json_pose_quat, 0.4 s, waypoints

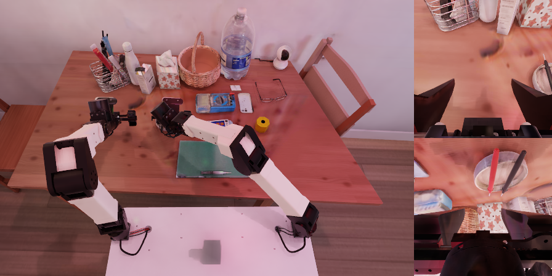R 450 145 86, 77 8 -64, -1 99 11, 60. L 427 360 106, 74 1 -68, 2 -100 0, 86. Camera -165 32 923, 51 -2 -86, -1 -100 2
{"right": {"position": [0.450, 0.145, 0.086], "rotation": [0.422, 0.018, 0.905, 0.055], "gripper": 0.060}, "left": {"position": [0.427, 0.360, 0.106], "rotation": [0.003, -0.916, -0.010, -0.402], "gripper": 0.086}}

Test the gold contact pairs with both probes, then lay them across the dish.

{"right": {"position": [0.438, 0.134, 0.104], "rotation": [0.423, 0.020, 0.904, 0.060], "gripper": 0.068}, "left": {"position": [0.428, 0.360, 0.106], "gripper": 0.088}}
